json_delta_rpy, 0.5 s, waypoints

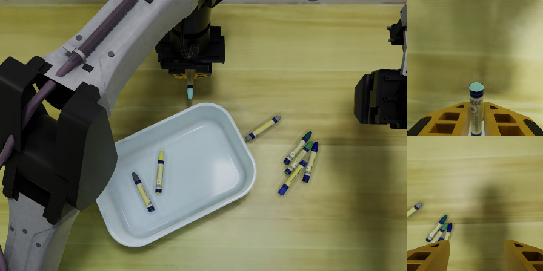R 322 -247 159, 33 0 -94, 1 -100 0, 45. L 405 26 51, -10 4 -99, 5 -100 -5, 9. Camera 134 -21 647, 26 3 -96, 4 -100 -2

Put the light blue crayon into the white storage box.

{"right": {"position": {"x": -0.5, "y": -0.2, "z": 0.5}, "rotation": {"roll": 0.1, "pitch": -0.1, "yaw": -0.3}, "grip": 0.49}, "left": {"position": {"x": -71.2, "y": 27.0, "z": 60.0}, "rotation": {"roll": -1.6, "pitch": -4.0, "yaw": -15.1}, "grip": 0.00}}
